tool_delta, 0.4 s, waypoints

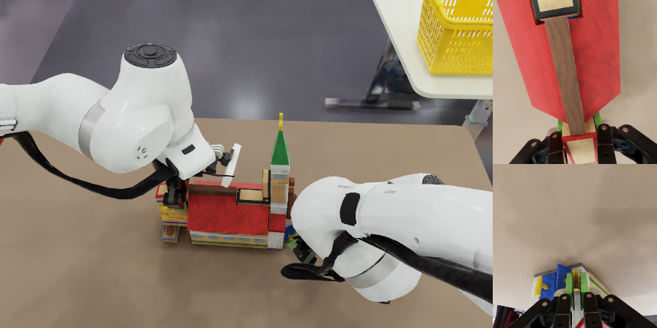R 100 732 383, -44 86 26, -50 1 -87, 11. L -128 674 452, 0 100 1, -6 1 -100, 32. Camera 778, 0 78 62, 100 0 0

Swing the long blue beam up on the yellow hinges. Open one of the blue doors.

R500499501500500501501 L500500500500501500468
